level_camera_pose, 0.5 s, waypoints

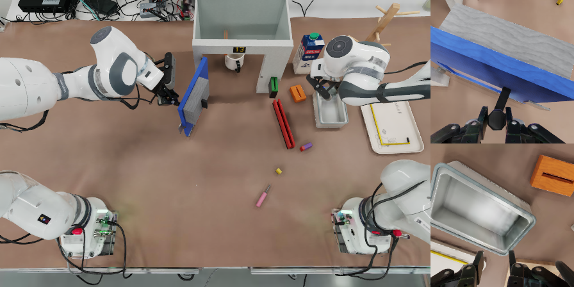R 491 909 593, 39 90 19, -53 5 85, 34. L -160 833 492, 41 91 -1, 4 -3 -100, 23. Camera 1043, -1 94 35, 100 1 0
R623727398539590519447505585034 L460708373541591499504497400023

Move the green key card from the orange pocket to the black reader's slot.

R605723399559578519443524578034 L457708375541591500505498400000
